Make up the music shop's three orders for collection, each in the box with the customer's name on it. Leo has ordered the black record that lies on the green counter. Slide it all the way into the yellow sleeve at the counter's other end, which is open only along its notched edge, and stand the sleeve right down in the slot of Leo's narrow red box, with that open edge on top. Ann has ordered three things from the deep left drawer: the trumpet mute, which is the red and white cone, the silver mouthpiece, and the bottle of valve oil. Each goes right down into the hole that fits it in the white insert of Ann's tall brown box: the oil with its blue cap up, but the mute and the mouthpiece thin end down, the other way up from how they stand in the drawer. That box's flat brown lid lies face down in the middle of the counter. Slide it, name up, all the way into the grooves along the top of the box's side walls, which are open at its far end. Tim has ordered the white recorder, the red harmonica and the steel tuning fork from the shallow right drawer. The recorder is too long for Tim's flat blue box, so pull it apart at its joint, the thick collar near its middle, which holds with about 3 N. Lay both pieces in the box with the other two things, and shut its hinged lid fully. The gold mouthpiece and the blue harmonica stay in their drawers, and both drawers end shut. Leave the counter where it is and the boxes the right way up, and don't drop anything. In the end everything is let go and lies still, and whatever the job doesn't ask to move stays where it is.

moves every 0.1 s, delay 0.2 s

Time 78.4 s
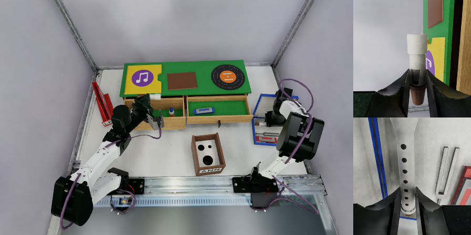C560 R618735374530594513494516401021 L467680384560515579500598482023

R502498507
R502498507
R502498507
R502498507
R502498507
R502499506
R502499505
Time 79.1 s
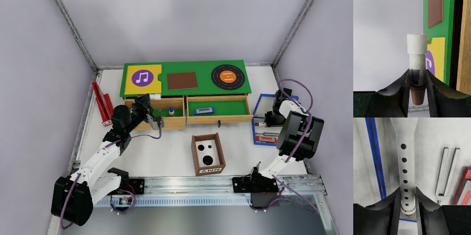C560 R618735374531594513494516401021 L467680384560515579500598482023

R501499503
R501499502
hold
hold
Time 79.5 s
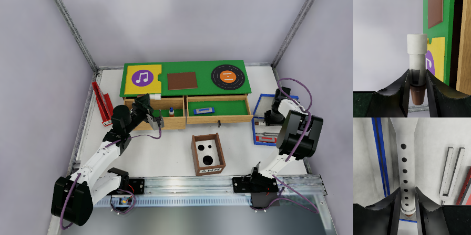C560 R618735375532594513493516402021 L467680384560515579500598482023

hold
R501499499499499500514 L514495503504496503490
R500499499499499500509 L527490505509493505490
R500499498500499500507 L533487507511492506490
